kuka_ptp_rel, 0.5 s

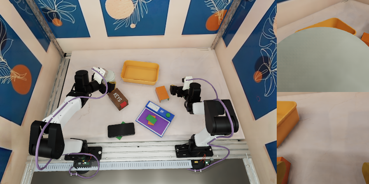R joints 1 89 24 39 -11 4, 385 -273 74, 87 19 -45, 14 -98 -15, 93. L joints -10 74 44 3 32 13, 363 155 195, 65 -65 -40, -69 -72 5, 74. Camera -172 -12 961, 51 0 -86, -2 -100 -2

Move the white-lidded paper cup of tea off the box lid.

L: PTP_REL {A1 7.17, A2 8.69, A3 9.33, A4 -2.96, A5 5.70, A6 4.11}
L: GRIP(68.6)
